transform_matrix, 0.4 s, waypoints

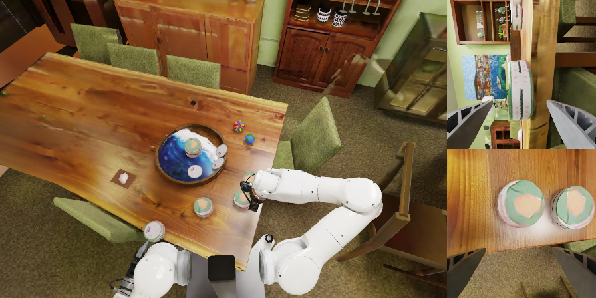R 344 -145 129, 19 5 -98, 91 -39 15, 81. L 161 379 16, 95 -32 -3, -3 1 -100, 66. Camera -117 -8 1259, 56 1 -83, -1 -100 -2
right matrix: 0.370 0.910 0.189 0.344 0.921 -0.385 0.052 -0.145 0.120 0.155 -0.981 0.129; gripper: 0.081
left matrix: -0.319 -0.033 0.947 0.161 -0.948 0.010 -0.319 0.379 0.001 -0.999 -0.034 0.016; gripper: 0.066

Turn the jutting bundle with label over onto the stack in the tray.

left matrix: -0.311 -0.037 0.950 0.193 -0.950 0.006 -0.311 0.369 0.006 -0.999 -0.037 0.015; gripper: 0.054
